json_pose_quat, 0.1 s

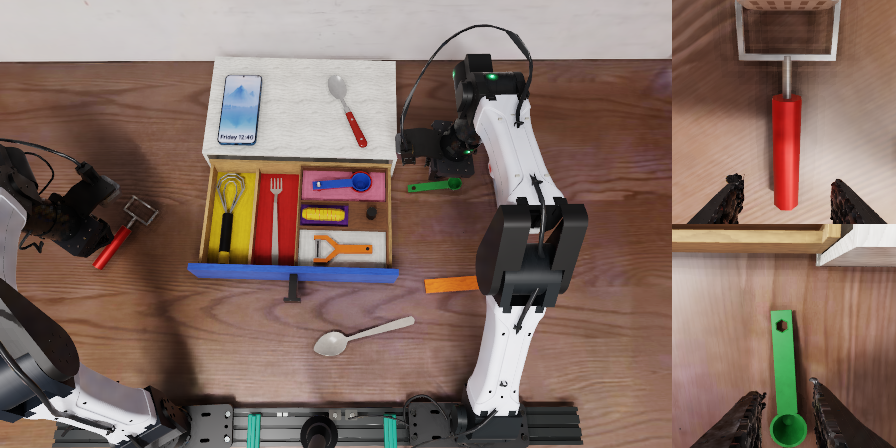R 450 -215 85, -1 20 -98, 100 2 0, 23. L 331 400 84, 15 -10 -98, -56 -83 0, 41. Camera 75 -21 866, 32 -1 -95, -1 -100 1
{"right": {"position": [0.450, -0.215, 0.085], "rotation": [0.073, -0.698, -0.709, -0.071], "gripper": 0.023}, "left": {"position": [0.331, 0.400, 0.084], "rotation": [0.025, 0.952, -0.293, 0.085], "gripper": 0.041}}

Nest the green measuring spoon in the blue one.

{"right": {"position": [0.449, -0.221, 0.084], "rotation": [0.062, -0.696, -0.713, -0.058]}, "left": {"gripper": 0.042}}
